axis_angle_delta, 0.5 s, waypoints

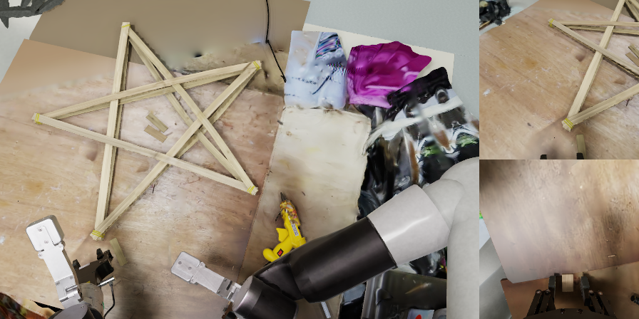R 237 -20 27, 16 16 -97, 70 -72 -1, 34. L 381 224 100, 61 10 -79, 17 -99 1, 40. Camera 169 -12 987, 35 -10 -93, -28 -96 0

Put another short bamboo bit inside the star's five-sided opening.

right position: -0.1 -0.2 -1.8; rotation: -0.03 -0.27 0.96 2.1; gripper: 3.4
left position: 0.0 0.0 0.0; rotation: 0.35 0.85 0.40 0.1
